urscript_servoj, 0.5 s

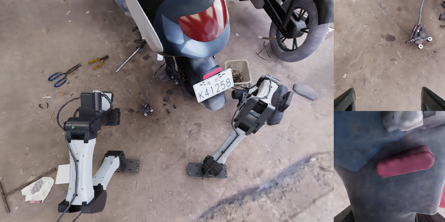R joints -35 127 108 -74 -10 -21, 360 -442 71, 5 17 -98, -24 -96 -17, 47. L joints 1 47 73 -81 0 0, 174 234 287, 57 1 -82, 2 -100 0, 66. Camera -138 -30 951, 45 3 -89, 5 -100 -1
servoj([-0.6062, 2.2196, 1.8827, -1.2901, -0.1669, -0.3612]) # right
rq_move(132) # right
servoj([0.0232, 0.8262, 1.2784, -1.4136, 0.0003, 0.0048]) # left
rq_move(84) # left

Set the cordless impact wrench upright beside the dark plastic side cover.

servoj([-0.6047, 2.2202, 1.8070, -1.3132, -0.2211, -0.3581]) # right
rq_move(245) # right
